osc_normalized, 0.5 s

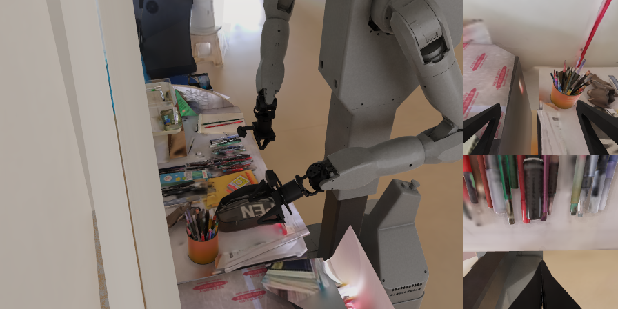R 270 -243 35, 5 1 -100, -1 -100 -1, 0. L 453 298 256, 90 0 -43, 0 -100 0, 89. Base. Head -25 62. Camera 815 1452 1469, -19 -75 -64, -97 24 0

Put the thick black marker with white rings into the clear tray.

[0.081, 0.041, -0.097, -0.012, 0.016, -0.008, 1.00, 0.000, 0.000, 0.000, 0.000, 0.000, 0.000, -0.97, 0.000, 0.000, 0.000, 0.000, 0.000]
